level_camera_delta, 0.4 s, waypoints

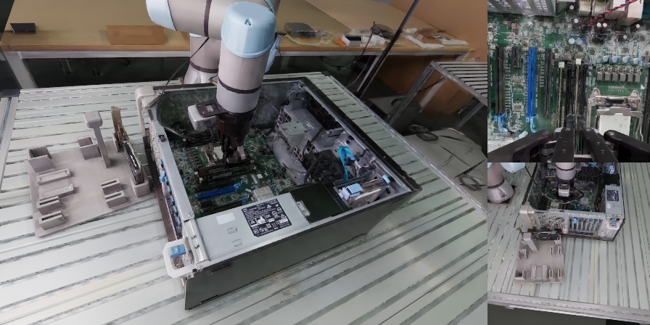R 38 427 404, 2 100 6, -45 -4 89, 6. Camera 491, 13 72 68, 98 -18 0

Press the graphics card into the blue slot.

R438393487502539501541
